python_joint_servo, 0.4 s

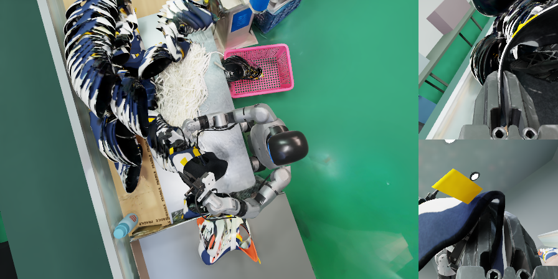R joints -67 -17 -9 50 78 37 54, 410 -44 361, 31 65 70, 82 20 -54, 11. L joints -100 46 -44 26 -45 28 -44, 390 -4 396, 53 -84 -13, -73 -38 -56, 5. Camera 263 -59 1322, -1 -4 -100, -96 28 0
right.servo_j([-1.177, -0.305, -0.160, 0.869, 1.367, 0.650, 0.936])
right.gripper.move(0.011)
left.servo_j([-1.752, 0.802, -0.764, 0.449, -0.780, 0.495, -0.767])
left.gripper.move(0.005)

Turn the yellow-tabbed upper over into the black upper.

right.servo_j([-1.178, -0.305, -0.160, 0.871, 1.372, 0.648, 0.940])
right.gripper.move(0.000)
left.servo_j([-1.753, 0.801, -0.762, 0.449, -0.780, 0.492, -0.767])
left.gripper.move(0.000)
